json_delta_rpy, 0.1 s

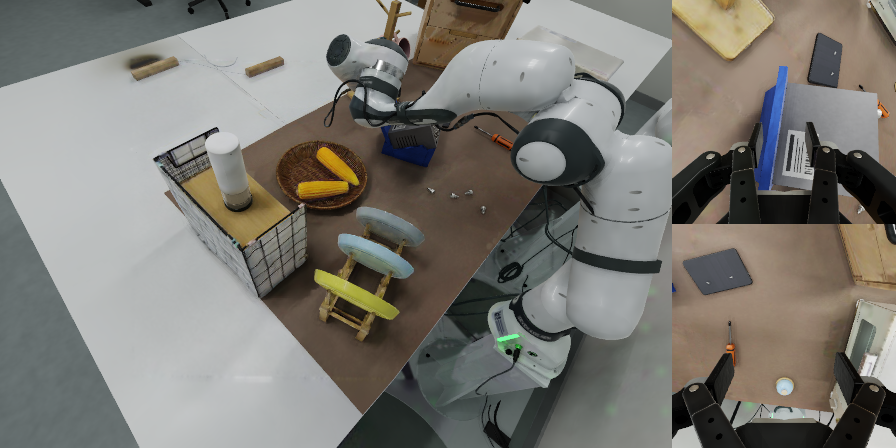R 581 -323 368, 7 5 -100, 10 -99 -5, 88. L 705 191 156, -2 -72 -70, -72 -47 51, 44. Camera 254 958 743, 34 -44 -83, -72 -69 8

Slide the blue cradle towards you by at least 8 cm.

{"left": {"position": {"x": 2.2, "y": -2.7, "z": -3.0}, "rotation": {"roll": -0.6, "pitch": -0.1, "yaw": -0.4}}}
